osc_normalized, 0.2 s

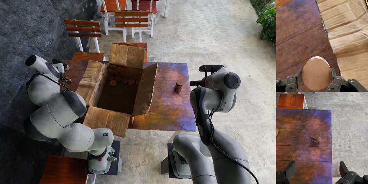R 356 -338 399, 50 -1 -87, 3 -100 3, 87. L 435 574 245, 25 -12 -96, -44 -90 -1, 58. Camera -188 20 1242, 49 2 -87, 5 -100 0

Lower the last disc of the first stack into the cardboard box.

[0.000, 0.000, 0.000, 0.000, 0.000, 0.000, -0.99, 0.014, -0.120, 0.034, -0.001, 0.002, -0.008, 0.09]
